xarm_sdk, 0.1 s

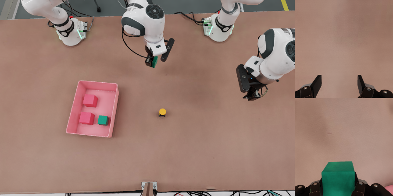R 322 39 188, 2 -3 -100, 92 -39 3, 51. L 525 502 211, 0 0 -100, -100 -2 0, 70. Camera 849 24 1054, -33 -1 -94, 2 100 -2
right.set_servo_cartesian([322.1, 38.8, 187.9, 178.4, 1.3, 67.0])
right.set_gripper_position(486)
left.set_servo_cartesian([524.6, 501.8, 211.2, 179.9, -0.1, -89.0])
left.set_gripper_position(670)

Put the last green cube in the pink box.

right.set_servo_cartesian([336.5, 11.6, 191.9, 180.1, -0.2, 68.6])
right.set_gripper_position(105)
left.set_servo_cartesian([524.8, 502.0, 211.1, 179.9, -0.1, -89.0])
left.set_gripper_position(672)
